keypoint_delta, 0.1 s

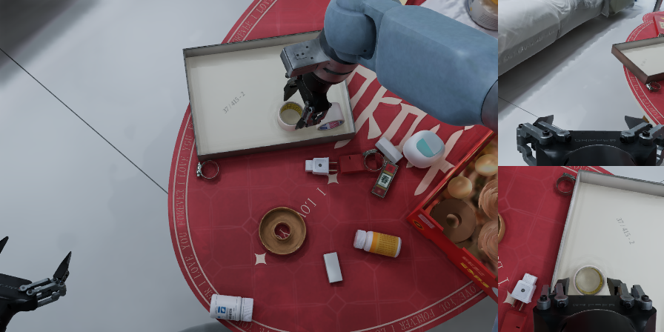R 78 1058 377, -24 97 -10, -35 1 94, 56. L -329 972 128, 20 59 78, 97 -3 -23, 104. Camera 1101, 0 97 25, 100 0 0

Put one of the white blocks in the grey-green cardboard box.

R504477487500501497497500506
